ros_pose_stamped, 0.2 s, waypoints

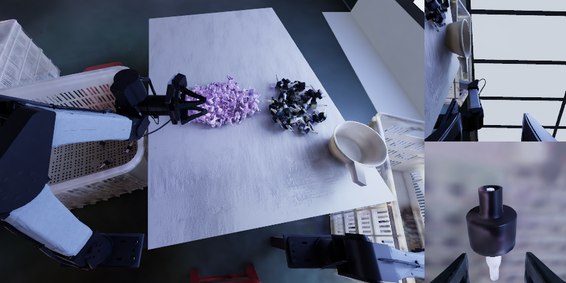R -57 -786 -369, -2 -18 -98, 1 -98 18, 45. L 359 35 199, 0 -100 -1, 1 -1 100, 46. Camera 52 4 572, 46 0 -89, 1 -100 0
right_pose: {position: {x: -0.0566, y: -0.7856, z: -0.3690}, orientation: {x: 0.996, y: 0.004, z: -0.012, w: 0.090}}
right_gripper: {position: 0.0450}
left_pose: {position: {x: 0.3594, y: 0.0350, z: 0.1986}, orientation: {x: 0.710, y: 0.004, z: -0.004, w: 0.705}}
left_gripper: {position: 0.0462}

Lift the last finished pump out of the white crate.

right_pose: {position: {x: -0.0563, y: -0.8019, z: -0.3360}, orientation: {x: 0.995, y: -0.002, z: -0.007, w: 0.096}}
right_gripper: {position: 0.0455}
left_pose: {position: {x: 0.3608, y: 0.0369, z: 0.1987}, orientation: {x: 0.710, y: 0.006, z: -0.001, w: 0.705}}
left_gripper: {position: 0.0464}
